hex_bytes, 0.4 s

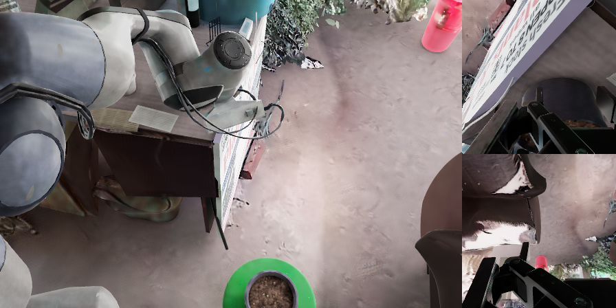R 508 533 112, 19 87 46, -92 -1 40, 88. L -56 755 638, -17 89 41, -92 1 -39, 61. Camera 1111, 0 84 54, 100 0 0

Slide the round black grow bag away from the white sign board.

80080080080080080000C7FE8057FA8008008004DB
